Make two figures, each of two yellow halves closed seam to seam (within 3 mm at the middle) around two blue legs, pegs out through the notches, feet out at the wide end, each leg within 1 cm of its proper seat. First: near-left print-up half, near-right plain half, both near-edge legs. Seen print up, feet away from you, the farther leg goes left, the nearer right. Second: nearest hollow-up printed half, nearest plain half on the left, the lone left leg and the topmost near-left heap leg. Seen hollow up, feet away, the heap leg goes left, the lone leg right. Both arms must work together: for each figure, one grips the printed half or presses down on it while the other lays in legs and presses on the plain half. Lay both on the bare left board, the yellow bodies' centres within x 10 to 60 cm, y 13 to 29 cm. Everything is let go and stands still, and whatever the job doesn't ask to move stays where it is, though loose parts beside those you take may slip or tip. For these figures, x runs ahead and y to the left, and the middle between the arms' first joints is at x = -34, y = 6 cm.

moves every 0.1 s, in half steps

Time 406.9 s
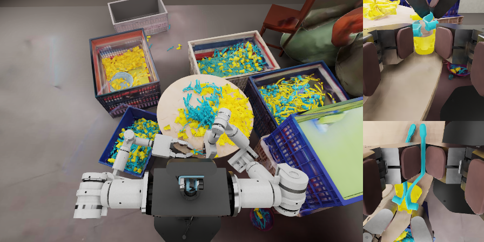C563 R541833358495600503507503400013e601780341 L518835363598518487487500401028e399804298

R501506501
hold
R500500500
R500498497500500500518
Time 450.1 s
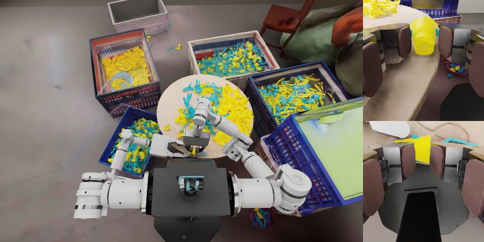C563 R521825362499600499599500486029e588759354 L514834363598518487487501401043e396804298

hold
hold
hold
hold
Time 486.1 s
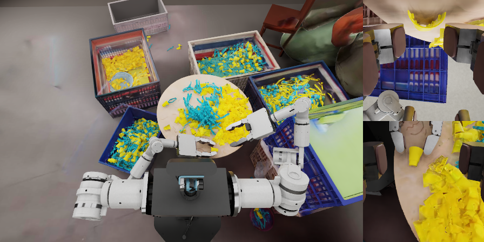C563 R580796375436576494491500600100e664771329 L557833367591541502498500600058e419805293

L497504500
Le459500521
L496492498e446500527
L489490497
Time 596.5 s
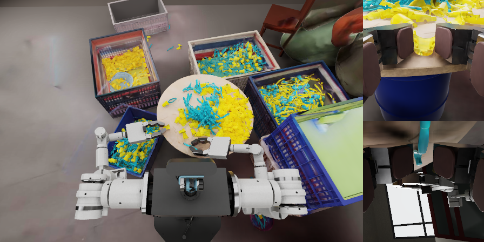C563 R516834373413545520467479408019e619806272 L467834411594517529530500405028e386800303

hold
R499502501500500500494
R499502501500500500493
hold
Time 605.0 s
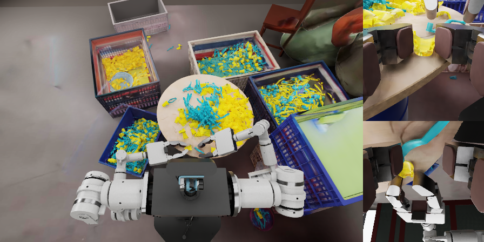C563 R533831363433574496506500400059e634798308 L508834369596517524525500403028e411805263

R503504500
R503506500
R504504499
R503504500
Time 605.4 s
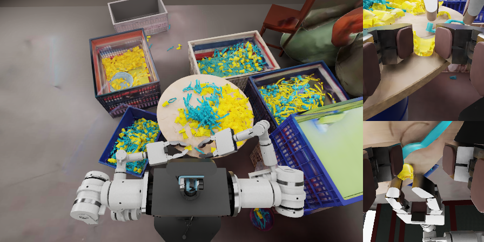C563 R534832363433574496506500400059e635798307 L508834369596517524525500403028e411805263

R500504500
R500504500
R500504500
R500504500
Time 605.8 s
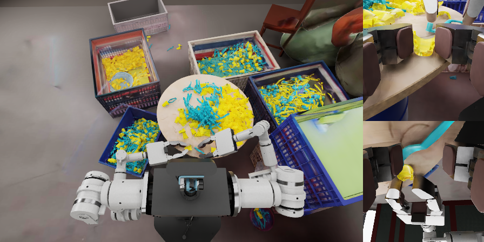C563 R534832363433574496506500400059e635798307 L508834369596517524525500403028e411805263

R500504500
R500504500
R500506500
R500506500
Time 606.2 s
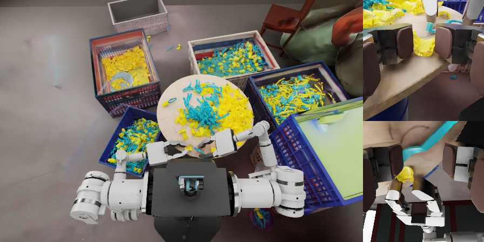C563 R533833363433574496506500400059e635799306 L508834369596517524525500403028e411805263

R500504500
R500504500
R500504500
R500504500
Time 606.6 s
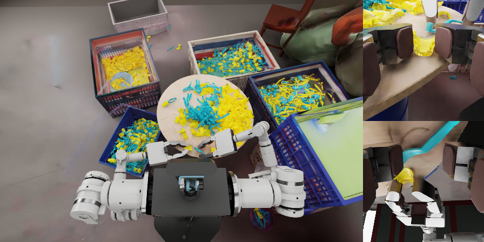C563 R533834363433574496506500400059e635799306 L508834369596517524525500403028e411805263

R500504500
R500500500
R500500500
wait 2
R501500504
R501498507
R502498511
R502500514
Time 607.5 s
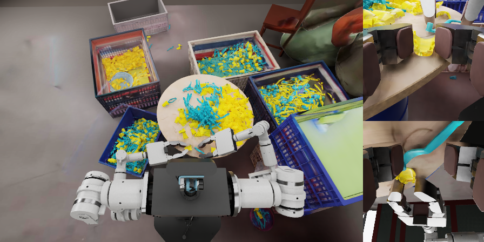C563 R534834364433574496506499400059e635799307 L508834369596517524525500403028e411805263

R501500510
R501500507
R502502509
R504502510
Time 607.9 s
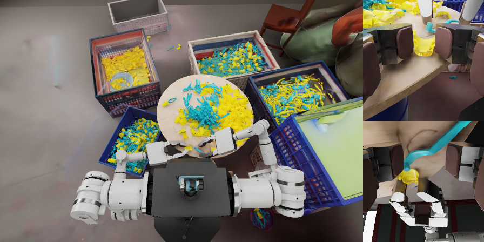C563 R534834365433574496506499400059e635798308 L508834369596517524525500403028e411805263

R504500507500500500491
R504500507500500500493
R504502507
R501502504
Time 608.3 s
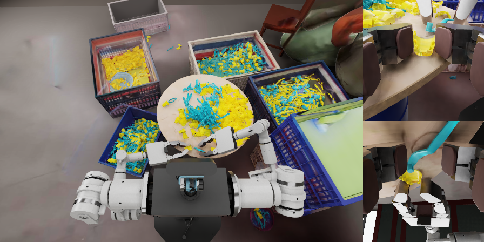C563 R534834367433574496505499400051e635798309 L508834369596517524525500403028e411805263

R501500504500500500495
R503500506501500499493
R503502506
R501502504
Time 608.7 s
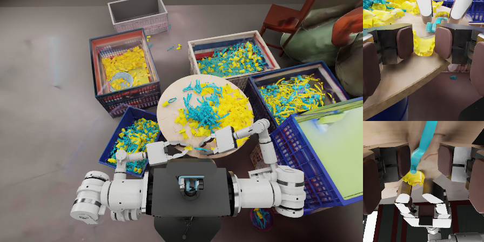C563 R535834368433574496505499400044e635798310 L508834369596517524525500403028e411805263

hold
R501500504500498500493
R503500506500498500495
R503500506
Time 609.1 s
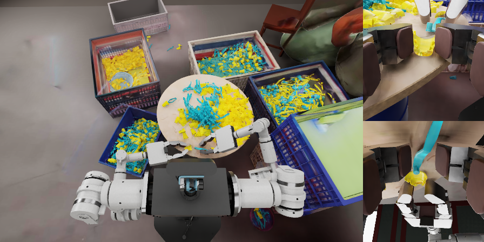C563 R535834369433574496506500400038e635797311 L508834369596517524525500403028e411805263

R501500504
R501502504
R501502504
R501500504
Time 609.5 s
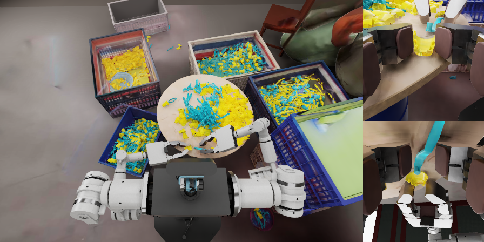C563 R535834369433574496506499400039e635797311 L508834369596517524525500403028e411805263

R501500504
hold
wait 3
R504500502
R507498502
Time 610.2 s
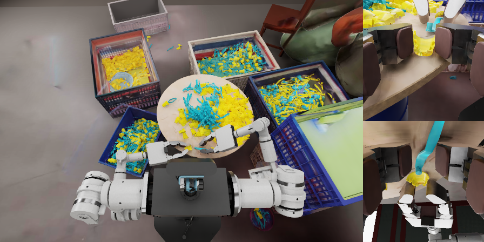C563 R536834370433574496506500400039e635797312 L508834369596517524525500403028e411805263

R508498503
R510500502
R510502502500500500494
R508500503500500500494
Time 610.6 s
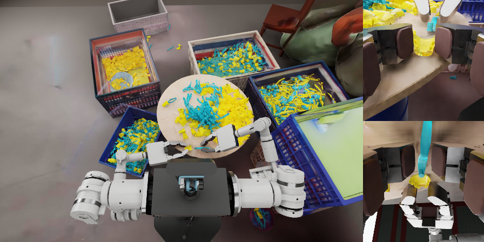C563 R538835371433574496506500400030e636796312 L508834369596517524525500403028e411805263

R504500502500502500495
R503502500500500500493
hold
hold
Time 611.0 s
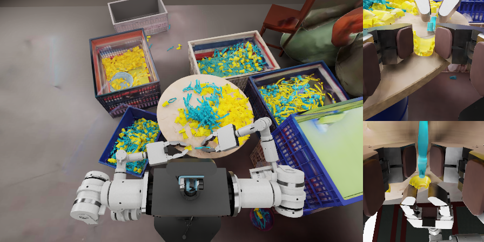C563 R538835371433574496506500400026e636796312 L508834369596517524525500403028e411805263

hold
hold
hold
hold
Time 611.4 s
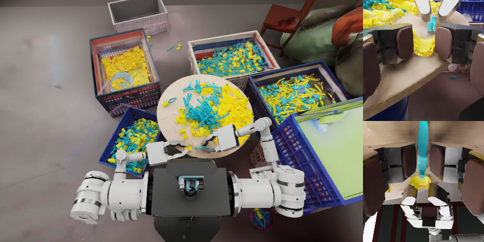C563 R538835371433574496506500400025e636796312 L508834369596517524525500403028e411805263

hold
hold
hold
hold
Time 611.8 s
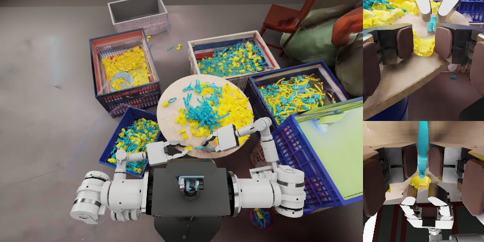C563 R538835371433574496506500400024e636796312 L508834369596517524525500403028e411805263

hold
hold
hold
hold
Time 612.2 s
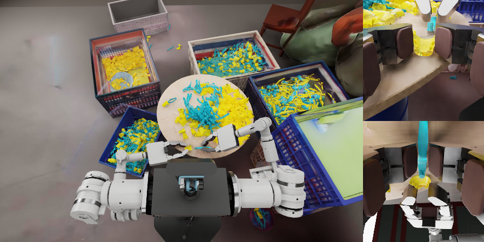C563 R538835371433574496506500400025e636796312 L508834369596517524525500403028e411805263

hold
hold
hold
hold
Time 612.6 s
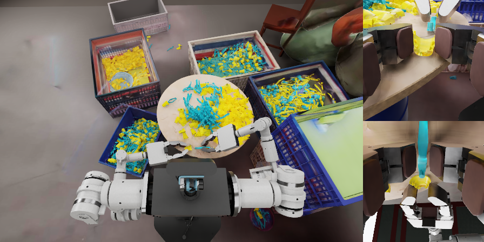C563 R538835371433574496506500400027e636796312 L508834369596517524525500403028e411805263

hold
hold
hold
hold
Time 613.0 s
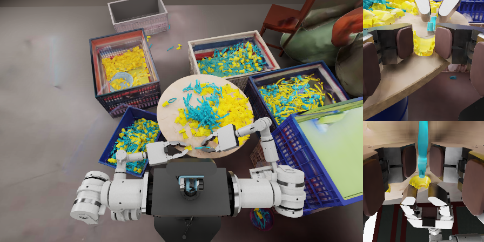C563 R538835371433574496506500400026e636796312 L508834369596517524525500403028e411805263

hold
hold
hold
hold
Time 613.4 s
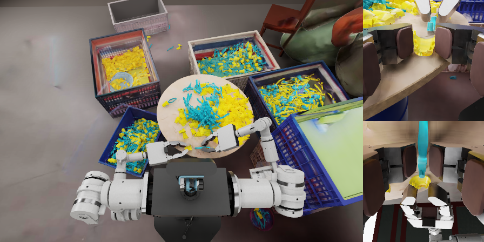C563 R538835371433574496506500400026e636796312 L508834369596517524525500403028e411805263

hold
hold
hold
hold
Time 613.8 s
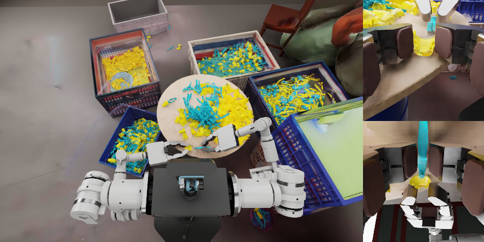C563 R538835371433574496506500400024e636796312 L508834369596517524525500403028e411805263

hold
hold
hold
hold
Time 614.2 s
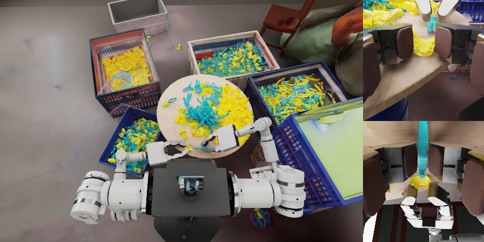C563 R538835371433574496506500400025e636796312 L508834369596517524525500403028e411805263

hold
hold
hold
hold
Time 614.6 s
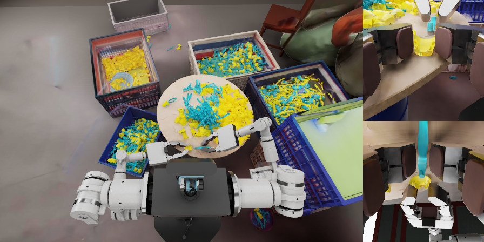C563 R538835371433574496506500400027e636796312 L508834369596517524525500403028e411805263

hold
hold
hold
hold
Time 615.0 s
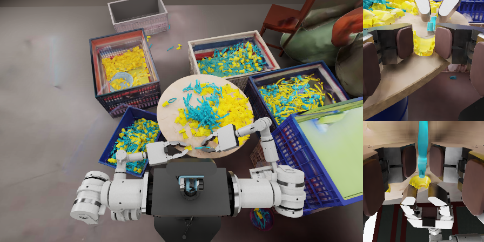C563 R538835371433574496506500400026e636796312 L508834369596517524525500403028e411805263

hold
hold
hold
hold
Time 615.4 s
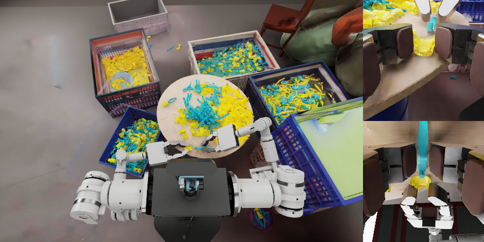C563 R538835371433574496506500400025e636796312 L508834369596517524525500403028e411805263

hold
hold
hold
hold
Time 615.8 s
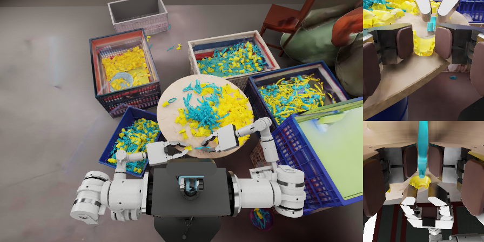C563 R538835371433574496506500400025e636796312 L508834369596517524525500403028e411805263

hold
hold
hold
hold
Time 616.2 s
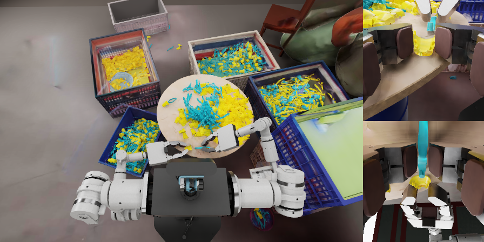C563 R538835371433574496506500400025e636796312 L508834369596517524525500403028e411805263

hold
hold
hold
hold
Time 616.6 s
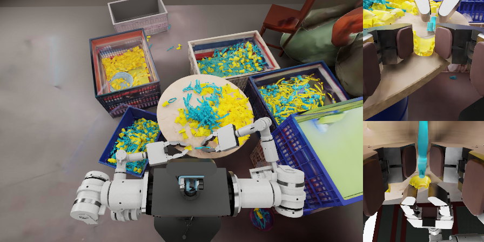C563 R538835371433574496506500400027e636796312 L508834369596517524525500403028e411805263

hold
hold
R497502500
R497502500500500500492
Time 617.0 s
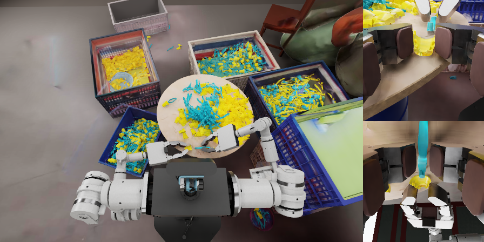C563 R538835371433574496506500400023e636796312 L508834369596517524525500403028e411805263

R497502500500500500491
hold
hold
hold
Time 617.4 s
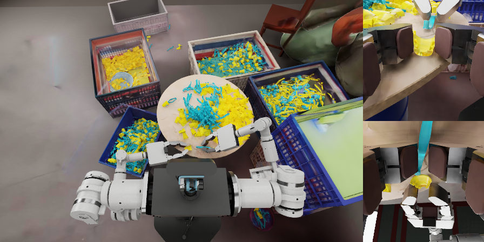C563 R538835371433574496506500400018e636796312 L508834369596517524525500403028e411805263

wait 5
R500498500
hold
R500494500
R500492500
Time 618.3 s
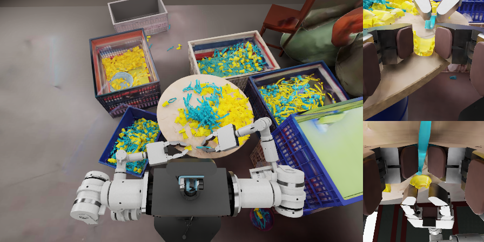C563 R538835371433574496506500400018e636796312 L508834369596517524525500403028e411805263

R499490501
R500488500
R501488501
R501488501
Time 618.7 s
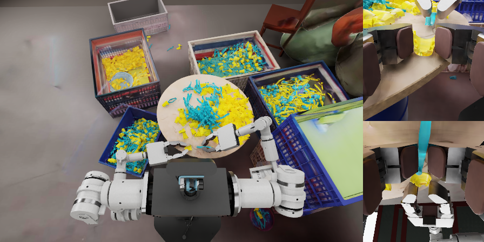C563 R539833371434575496506499400018e636796313 L508834369596517524525500403028e411805263

R500492500
hold
hold
hold
R499496501 L501500501
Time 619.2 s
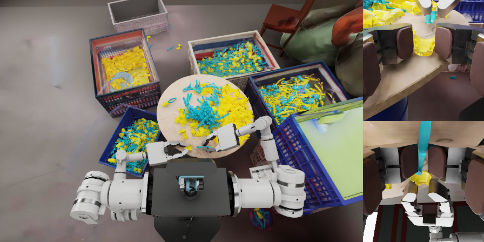C563 R539832371434575496506500400018e636796313 L508834369596517524525500403028e410805263

R497494500 L501500504
R497488500503500500500 L501498507500498500500
R494484500506498500500 L502498509500494500500e486498488
R493486501513492499500 L504498513499492499500e485498484
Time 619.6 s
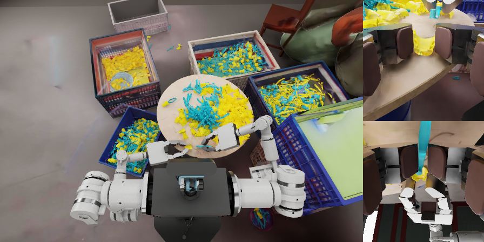C563 R538830371433575497506501400018e636795314 L508834371595517527527501404028e410805262

R491490502520488498500 L502502509499494499500
R491492502526484498500 L502502511500494500500
R490492501528482499500 L502504511500494500500
R490494501527480500500 L502502509500494500500e491498487
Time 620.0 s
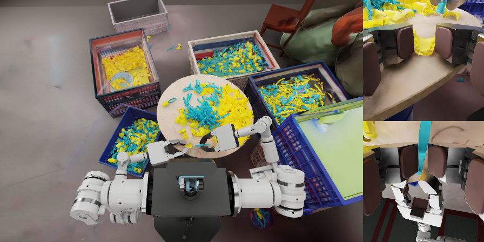C563 R535827372434575504520522404018e637796312 L509835374594516531532500405028e410805259

R490496501526480498500 L501502504e491498490
R493496501528482499500 L500504497
R491494502533484497500 L501500501
R492496500533486497500
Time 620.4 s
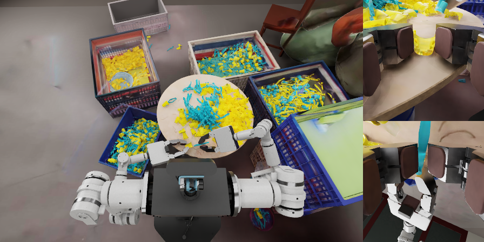C563 R533826373434574512532542415018e639797307 L509835374593516532532500405028e409805259

R490496498534486499500
R486500499533486497500
R482502498531486499500 Le485500498
R477502499531484499500 Le483500496
